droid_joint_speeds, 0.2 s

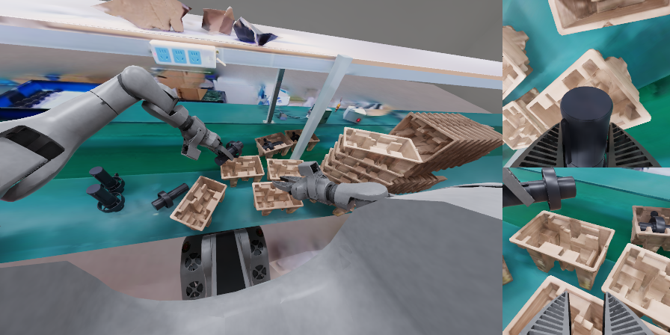R joints -122 -17 27 -157 11 -57 31, 211 -250 191, 68 29 -67, 39 -92 0, 39. L joints 18 34 51 -91 95 -75 -4, 374 -37 197, 10 -57 -82, 68 64 -36, 51. Base. Head -14 51. Camera -110 11 704, 61 -23 -76, -21 -97 12

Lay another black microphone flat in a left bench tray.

[0.00, 0.00, 0.00, 0.00, 0.00, 0.00, 0.00, 0.68, -0.92, -0.05, 1.58, -0.05, 1.69, 0.78, 2.03, 0.92, 0.000, 0.000, 0.00, 0.00, 0.00]
